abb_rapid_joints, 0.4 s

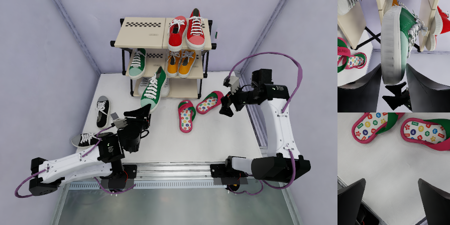R joints -8 75 83 -72 -34 -44, 269 -265 248, 43 51 -75, 72 -69 -5, 87. L joints -68 46 41 -8 -64 -98, 222 113 309, 99 -7 -9, 9 -6 99, 38. Camera -113 16 849, 50 1 -86, -1 -100 -1
T_ROB_R: MoveAbsJ [-7.6,74.6,83.3,-72.3,-33.7,-44.2], vmax, fine, tool0;
T_ROB_R: g_MoveTo 87.3;
T_ROB_L: MoveAbsJ [-68.4,45.6,41.1,-7.7,-63.6,-98.1], vmax, fine, tool0;
T_ROB_L: g_MoveTo 38.3;

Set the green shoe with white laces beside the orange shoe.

T_ROB_R: MoveAbsJ [-7.8,73.6,82.5,-71.1,-31.9,-44.1], vmax, fine, tool0;
T_ROB_R: g_MoveTo 87.9;
T_ROB_L: MoveAbsJ [-67.9,45.4,41.3,-7.0,-70.7,-98.8], vmax, fine, tool0;
T_ROB_L: g_MoveTo 0.0;
